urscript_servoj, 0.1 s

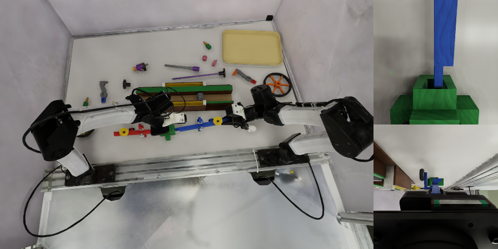R joints 27 77 17 11 -53 -43, 161 -167 75, -1 89 -46, -100 -2 0, 14. L joints -60 102 63 -37 8 28, 164 76 54, 1 -28 -96, -100 -2 -1, 34. Camera -145 5 885, 36 -2 -93, -9 -100 -2
servoj([0.4736, 1.3452, 0.2955, 0.1923, -0.9207, -0.7534]) # right
rq_move(218) # right
servoj([-1.0496, 1.7751, 1.0983, -0.6396, 0.1339, 0.4876]) # left
rq_move(163) # left

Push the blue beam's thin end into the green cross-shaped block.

servoj([0.4945, 1.3792, 0.3396, 0.2297, -0.9032, -0.7325]) # right
rq_move(255) # right
servoj([-1.0504, 1.7797, 1.0967, -0.6410, 0.1406, 0.4867]) # left
rq_move(255) # left
